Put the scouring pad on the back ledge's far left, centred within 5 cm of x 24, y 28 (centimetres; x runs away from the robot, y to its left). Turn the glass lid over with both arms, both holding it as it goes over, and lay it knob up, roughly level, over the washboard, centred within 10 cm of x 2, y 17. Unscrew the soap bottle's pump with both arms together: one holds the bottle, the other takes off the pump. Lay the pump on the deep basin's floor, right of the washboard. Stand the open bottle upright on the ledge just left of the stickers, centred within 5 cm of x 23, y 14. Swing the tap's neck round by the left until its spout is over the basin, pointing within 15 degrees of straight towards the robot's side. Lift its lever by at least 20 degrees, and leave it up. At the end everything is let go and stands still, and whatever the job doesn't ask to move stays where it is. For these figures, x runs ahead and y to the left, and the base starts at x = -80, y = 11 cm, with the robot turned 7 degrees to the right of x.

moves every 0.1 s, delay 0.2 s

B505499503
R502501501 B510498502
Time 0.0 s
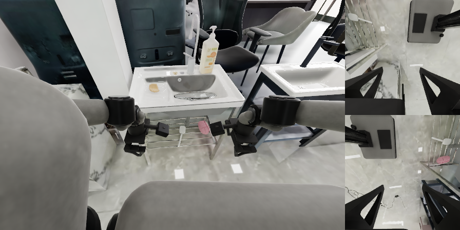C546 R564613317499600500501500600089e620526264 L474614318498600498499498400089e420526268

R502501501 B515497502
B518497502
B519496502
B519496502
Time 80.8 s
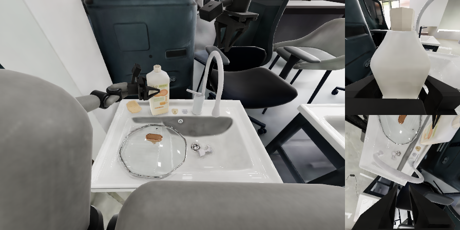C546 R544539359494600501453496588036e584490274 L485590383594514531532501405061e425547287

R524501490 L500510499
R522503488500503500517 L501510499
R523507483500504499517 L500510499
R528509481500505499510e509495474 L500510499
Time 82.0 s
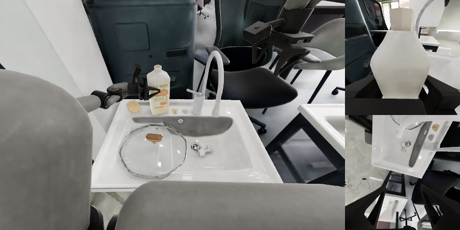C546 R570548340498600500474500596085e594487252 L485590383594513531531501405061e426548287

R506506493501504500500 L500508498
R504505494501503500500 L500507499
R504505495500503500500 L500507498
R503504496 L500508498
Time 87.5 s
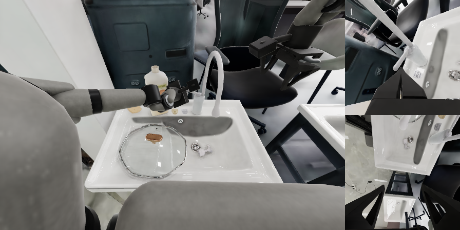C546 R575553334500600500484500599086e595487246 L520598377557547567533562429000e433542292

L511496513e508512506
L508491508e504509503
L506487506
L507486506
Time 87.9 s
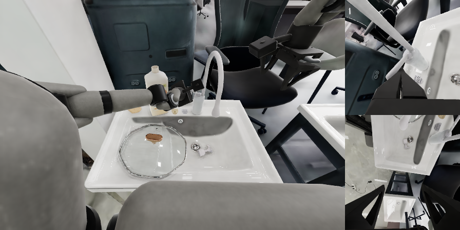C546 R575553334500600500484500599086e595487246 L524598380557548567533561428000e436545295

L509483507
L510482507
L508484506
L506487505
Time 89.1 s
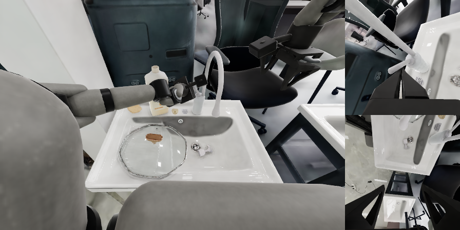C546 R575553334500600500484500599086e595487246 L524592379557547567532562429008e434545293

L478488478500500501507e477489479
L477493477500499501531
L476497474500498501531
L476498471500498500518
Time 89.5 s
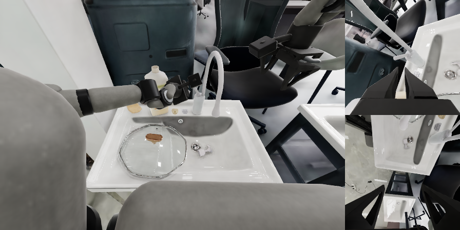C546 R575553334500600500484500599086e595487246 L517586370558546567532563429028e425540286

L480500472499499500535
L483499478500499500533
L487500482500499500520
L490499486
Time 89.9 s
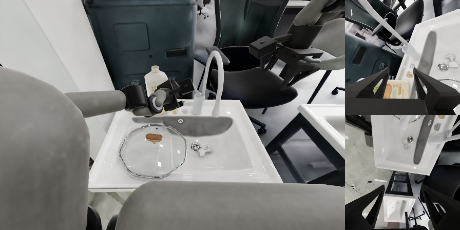C546 R575553334500600500484500599086e595487246 L509587360557547567532563429075e419535278

L492499489
L493499491
L495499493501500500513
L496499494501500500513
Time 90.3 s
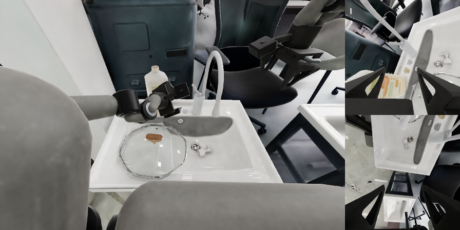C546 R575553334500600500484500599086e595487246 L505587355557548567533562429077e417532273

L496498494501500500508
L497499494
L497499495
L497498495
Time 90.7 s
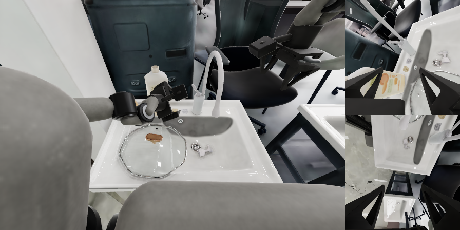C546 R575553334500600500484500599086e595487246 L504587353557547567532562429089e416530271

L498498496
L499498498
L500498499
hold
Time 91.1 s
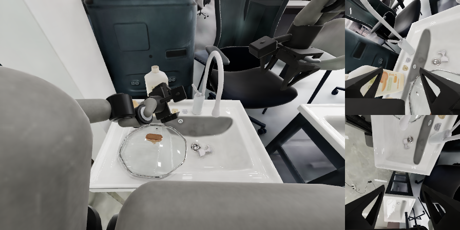C546 R575553334500600500484500599086e595487246 L503587352557548567533562429089e415530270

hold
hold
hold
hold
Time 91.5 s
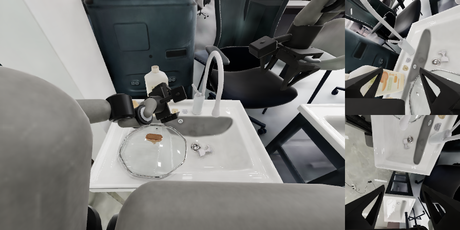C546 R575553334500600500484500599086e595487246 L503587351557547568533563429089e415529270

hold
hold
hold
hold
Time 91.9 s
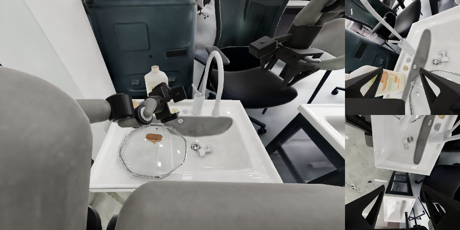C546 R575553334500600500484500599086e595487246 L503587351557547568533563429089e415529270

hold
hold
hold
hold
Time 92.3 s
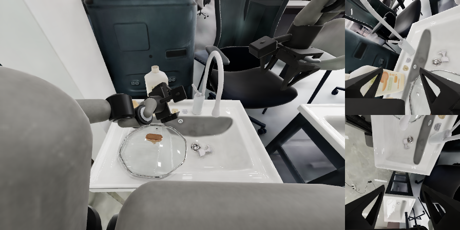C546 R575553334500600500484500599086e595487246 L503587351557547568533563429089e415529270

hold
hold
hold
hold
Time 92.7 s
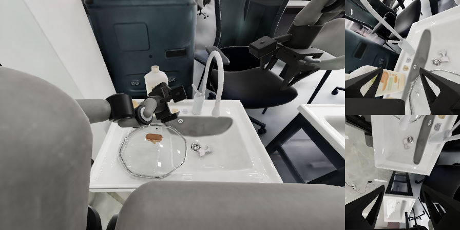C546 R575553334500600500484500599086e595487246 L503587351557547568533563429089e415529270

done
